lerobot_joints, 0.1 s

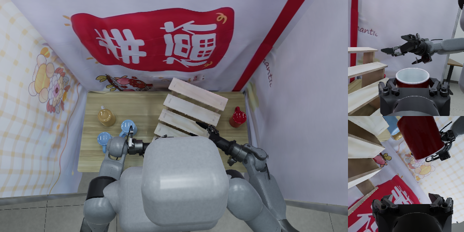R joints 59 -54 -124 129 -115 12 51, 267 -124 335, 54 84 5, -70 42 57, 89. L joints -96 70 156 -126 -9 19 75, 194 -55 265, -2 -99 -11, -98 0 17, 78. Camera 23 -17 1331, 29 -2 -96, -6 -100 0
{"right_j1.pos": 58.8, "right_j2.pos": -54.4, "right_j3.pos": -123.9, "right_j4.pos": 128.6, "right_j5.pos": -115.3, "right_j6.pos": 12.2, "right_j7.pos": 50.9, "right_grip.pos": 99, "left_j1.pos": -95.8, "left_j2.pos": 69.9, "left_j3.pos": 156.0, "left_j4.pos": -125.7, "left_j5.pos": -8.8, "left_j6.pos": 18.8, "left_j7.pos": 75.2, "left_grip.pos": 87}

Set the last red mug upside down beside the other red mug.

{"right_j1.pos": 57.0, "right_j2.pos": -52.3, "right_j3.pos": -127.9, "right_j4.pos": 127.2, "right_j5.pos": -119.4, "right_j6.pos": 7.4, "right_j7.pos": 56.3, "right_grip.pos": 100, "left_j1.pos": -102.2, "left_j2.pos": 68.0, "left_j3.pos": 153.5, "left_j4.pos": -123.8, "left_j5.pos": -20.7, "left_j6.pos": 29.1, "left_j7.pos": 76.8, "left_grip.pos": 71}
